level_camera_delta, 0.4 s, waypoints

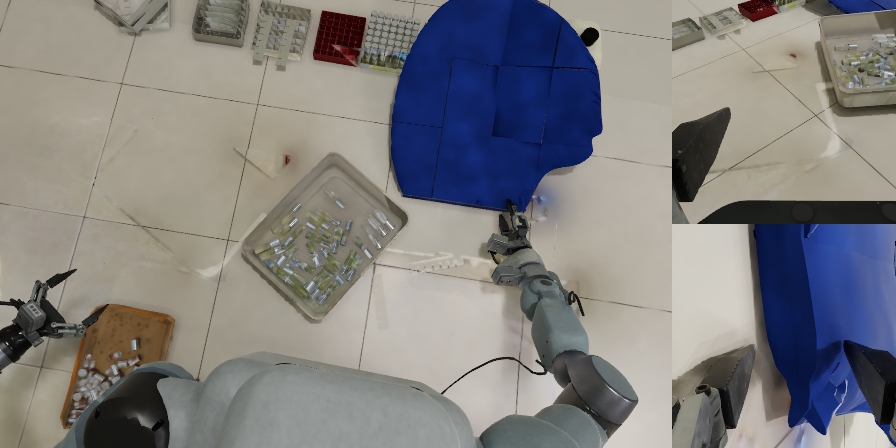R 461 1298 318, -6 48 87, 9 -87 49, 60. L -506 1024 86, 64 40 66, 71 2 -70, 101. Camera 1331, 0 98 21, 100 0 0

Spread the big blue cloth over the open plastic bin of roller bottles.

R501494504500501500526 L500500500500500500500
